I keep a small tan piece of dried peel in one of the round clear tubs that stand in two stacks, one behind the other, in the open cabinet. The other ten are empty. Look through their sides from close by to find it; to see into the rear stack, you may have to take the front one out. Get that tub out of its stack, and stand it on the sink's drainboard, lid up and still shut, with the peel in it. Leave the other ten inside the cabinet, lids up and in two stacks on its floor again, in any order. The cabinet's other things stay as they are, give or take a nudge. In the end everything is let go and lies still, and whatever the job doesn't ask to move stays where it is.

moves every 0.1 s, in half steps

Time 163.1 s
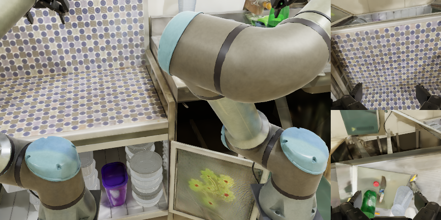C534 R595575491500586550400501498087 L410576479498588548400502493088

R490508500499498506460
R480514497498496510460
R454536493494492523460
R436550490492490533460
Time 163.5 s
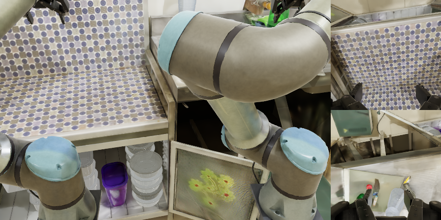C534 R589579490490587548401492495051 L410576479498588548400502493088

R409572486488488549470
R397584485484486556481
R389592483482486564494
R388592485480486563500
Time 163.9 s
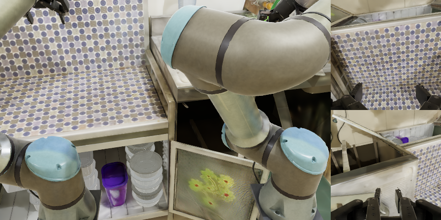C534 R570595487455581537411456489027 L410576479498588548400502493088

R385588484482488564500
R382586485481486561500
R380580487483488562500
R378580486483488562500
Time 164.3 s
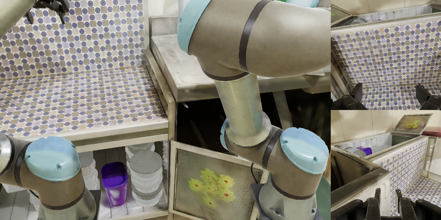C534 R548610484424560524436424490027 L410576479498588548400502493088

R374574485487490563500
R371572487487492561500
R368568486488496557500
R368568486489500555500
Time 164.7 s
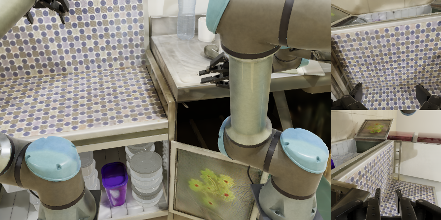C534 R524624481406529516470405495027 L410576479498588548400502493088

R368568484490504549500
R368570486490510547500
R370578482488516538500
R376586484488522532500
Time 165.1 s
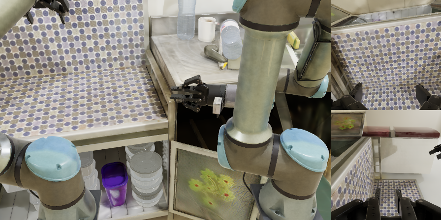C534 R500637478403502522498400502027 L410576479498588548400502493088

R391594481489526520500
R405600485489530512500
R423606485491532504500
R435610488490532500500
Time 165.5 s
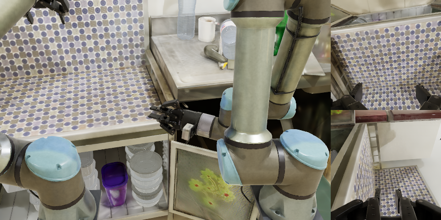C534 R485653476408497538507401508027 L410576479498588548400502493088

R451618490491532494500
R459622490492532490500
R471626491495534488500
R479626493497534487500
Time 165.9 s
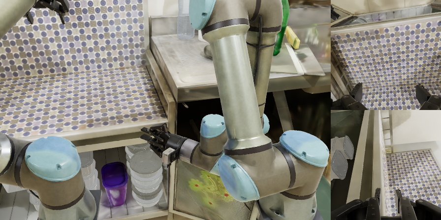C534 R476678474419505559503401512027 L410576479498588548400502493088

R490630491499534487500
R496632493499534485500
R505636489501536488500
R511636490503538488500
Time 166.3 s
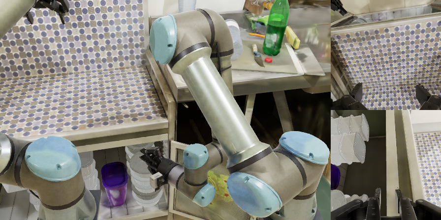C534 R476702473435511575497401512027 L410576479498588548400502493088

R518642486504538491500
R522644485506540493500
R529650482509538498500
R531650481510538500500
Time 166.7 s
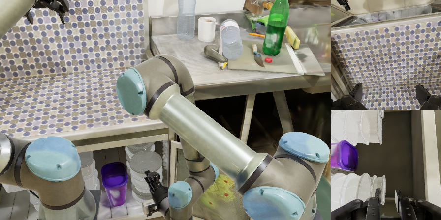C534 R480729470457509590496400508027 L410576479498588548400502493088

R535644484510534502500
R532634485510530502500
R529608493508524502500
R524590496508518502500
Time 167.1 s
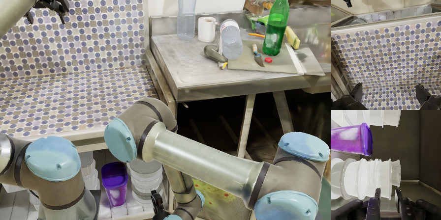C534 R485751468472504596499400503027 L410576479498588548400502493088

R516556500504512501500
R513540499504506501500
R504516499
R502510499
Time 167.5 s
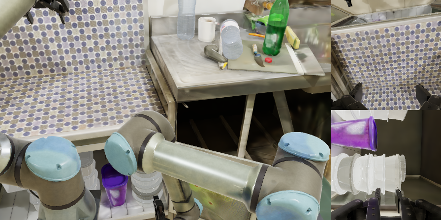C534 R487759468477501597499400501027 L410576479498588548400502493088

hold
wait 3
R499508512
R494516525
R487536554500496500500
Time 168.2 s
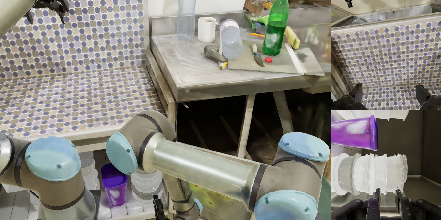C534 R486761471477501597500400501027 L410576479498588548400502493088

R480552573
R481560586500494500500
R479558583500494500500
R487542563
